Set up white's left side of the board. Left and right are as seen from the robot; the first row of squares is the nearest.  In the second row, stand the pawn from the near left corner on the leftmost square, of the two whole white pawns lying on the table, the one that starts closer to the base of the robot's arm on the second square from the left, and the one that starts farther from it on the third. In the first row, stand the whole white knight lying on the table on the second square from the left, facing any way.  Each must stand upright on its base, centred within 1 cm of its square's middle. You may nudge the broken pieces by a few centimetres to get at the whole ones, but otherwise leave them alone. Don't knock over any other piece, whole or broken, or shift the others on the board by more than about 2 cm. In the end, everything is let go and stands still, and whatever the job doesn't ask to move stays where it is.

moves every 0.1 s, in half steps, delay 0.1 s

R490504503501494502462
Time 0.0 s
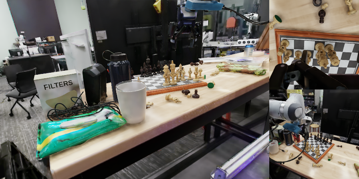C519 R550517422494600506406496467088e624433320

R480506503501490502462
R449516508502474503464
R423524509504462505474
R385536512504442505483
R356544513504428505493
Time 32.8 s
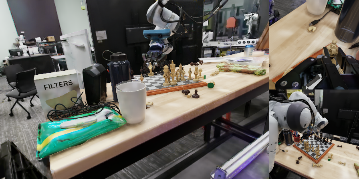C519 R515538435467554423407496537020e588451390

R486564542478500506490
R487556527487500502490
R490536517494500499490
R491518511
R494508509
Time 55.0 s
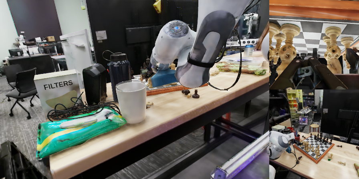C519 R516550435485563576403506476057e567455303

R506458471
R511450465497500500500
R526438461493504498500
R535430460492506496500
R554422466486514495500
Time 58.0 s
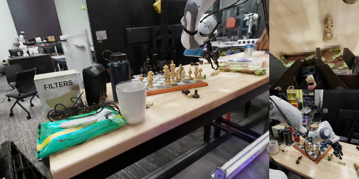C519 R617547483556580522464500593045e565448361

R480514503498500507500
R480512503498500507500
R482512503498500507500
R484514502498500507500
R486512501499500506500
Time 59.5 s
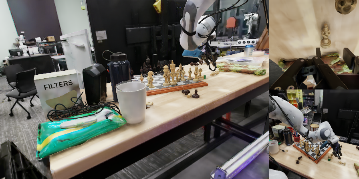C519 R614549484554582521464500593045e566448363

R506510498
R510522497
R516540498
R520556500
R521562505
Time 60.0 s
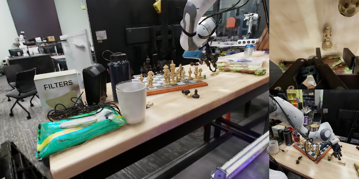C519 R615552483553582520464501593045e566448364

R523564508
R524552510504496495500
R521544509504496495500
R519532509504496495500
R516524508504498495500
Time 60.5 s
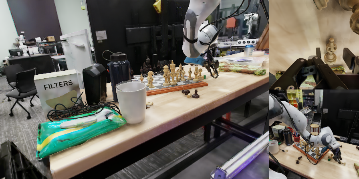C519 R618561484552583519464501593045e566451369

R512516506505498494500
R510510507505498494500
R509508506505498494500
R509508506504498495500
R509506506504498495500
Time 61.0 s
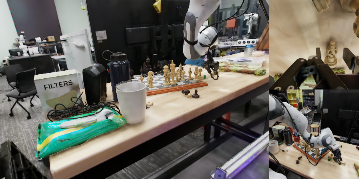C519 R618563484552583520464501593046e565452371

R508506504504498495500
R507504502
R504502499
R502500499
hold
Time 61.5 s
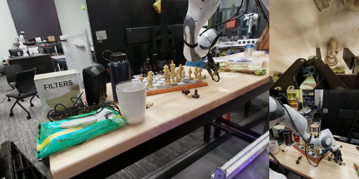C519 R620564485554581522463500593046e563454371

R496498498
R496498498
R496498498
R496498498
R496498498
R496498498
R496498498
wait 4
R500498497498500501460
R499498498498500501460
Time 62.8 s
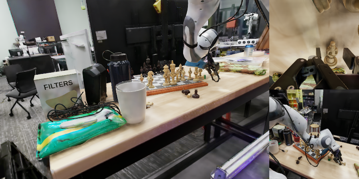C519 R619564485554581522463500593044e563454371

R500500497498500501460
R500500497498500501467
R500500497497500500477
R500500497499500498481
R502492499499500498481
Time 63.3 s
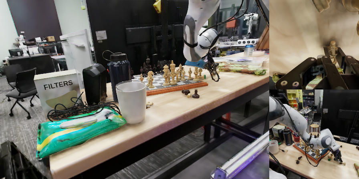C519 R619564485553582522463499593020e563453371

R502484499499500498481
R502464499
R500446500
R497440500
R496440501
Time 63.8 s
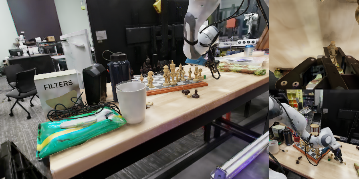C519 R620559485554582522463500593020e563452369

R497458502
R498474504
R501486504
R502490506
R502490506
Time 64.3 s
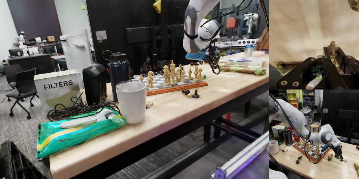C519 R619554484552582521463499593020e565449365

R502492506
R502492506
R501496504
hold
hold
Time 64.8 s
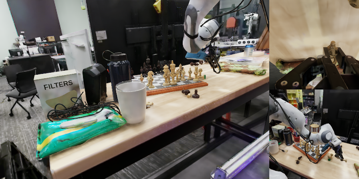C519 R619553485553582522462501592020e565449365

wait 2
R497488500
R493474498500500500490
R471448491494488505490
R448428483489478508490
R417414471481464514490
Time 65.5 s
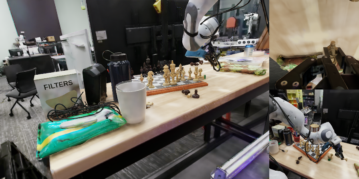C519 R618548485554581522461501592020e566448363

R396410459473452520490
R385416450465444523490
R378424445462438525490
R376432439454430529490
R373434434450426529490
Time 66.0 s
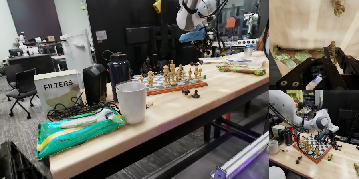C519 R601529477542588522437511577020e577438349

R368440430444424536490
R364440428442424540490
R357446433441428545490
R354452438440434551490
R350462453443450551490
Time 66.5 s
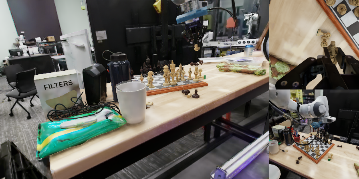C519 R580517463521598502410519540020e590433346

R349472469448462550490
R349482486451476548490
R350490495453486544490
R351500502450498536490
R345508504448504530490
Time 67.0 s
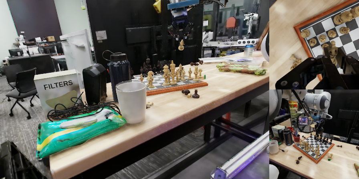C519 R559512456503597478402507519020e604432361

R341530499437508526490
R341548492429510522490
R360578478424508518490
R379598467421504513490
R406606459427500511490
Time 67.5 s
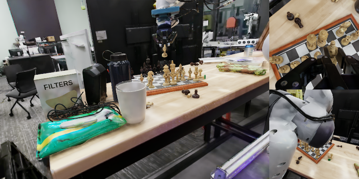C519 R535520452491581442402504521020e612452396

R423602455432498512490
R440592462447500512490
R450584469458500511490
R459566481473502510490
R463550490483504510490
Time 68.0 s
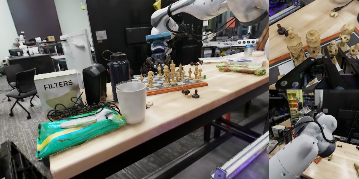C519 R528544445491555417402509516020e607475413

R466528495491504509490
R468514501496502508490
R467506502499502508490
R467506502501502509490
R467502502501502509490
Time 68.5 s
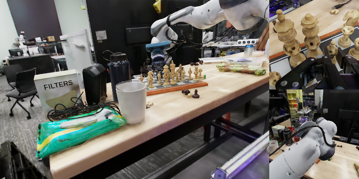C519 R527551443491550414402510516020e606481416

R470498502501502509490
R470496502503502510490
R468496504503502510490
R470496502503502510490
R470496502503502510490
R474496502501502509490
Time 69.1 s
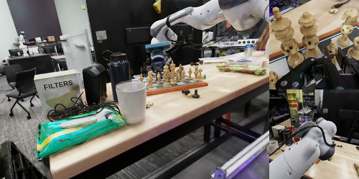C519 R526552444490550414402509517020e606481416

R484494502
R493494500
R500494500
R503496500
R506496501
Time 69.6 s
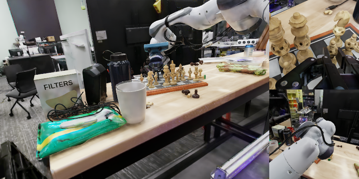C519 R522552444487550414402505517020e604482416

R504498499
R503498498
R503498498
R502500496
R502500496
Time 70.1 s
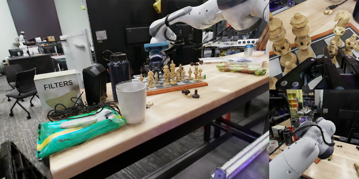C519 R523551444487551415402505518020e604481416

R502502496
R502502496
R502500496
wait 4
R502498499500500500514
R502498499500500500512
R502500499500500500512
R500500500500500500505
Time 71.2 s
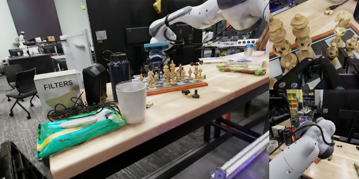C519 R523551444488550415402505517029e604481416

R502496506
R503492510
R503482520
R504474529
R504466536
R501464542
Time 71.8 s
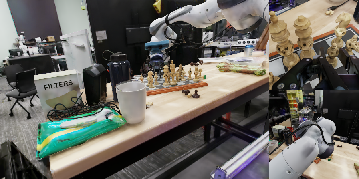C519 R524549445488551415402506517032e604480416

R498454548501500502500
R496446552503502500500
R496432542513502501540
R497422530523504501540
R497414520522504499540
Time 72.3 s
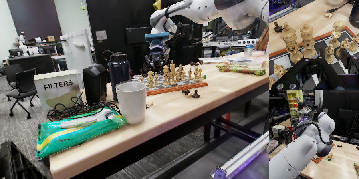C519 R525540452488554417402504517034e601481416

R497404512519502496540
R497424510514502495536
R499446508505502494528
R499474508500502493519
R497494510495504494510
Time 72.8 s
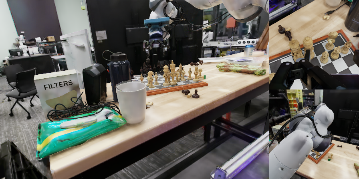C519 R525524454489564424401502517078e600471411

R497506510495504494500
R495510511496506495500
R495512511496506495500
R495510511495506496500
R495510511496504498500
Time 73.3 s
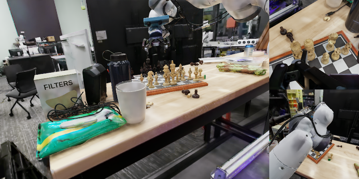C519 R525522454490564424401504516088e599471411

R495508511
R499504508
R499498506
R501496502
R502494499
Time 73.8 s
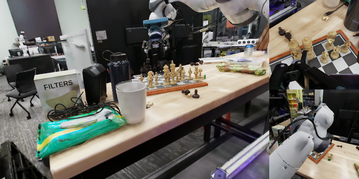C519 R525524455489562423402505518088e598475412

R502496499
hold
hold
hold
hold
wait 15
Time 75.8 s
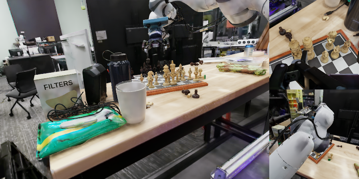C519 R525523455489563423402505518088e598475412

hold
hold
hold
hold
hold
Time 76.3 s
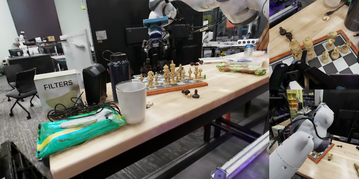C519 R525523455489563423402505518088e598474412

done
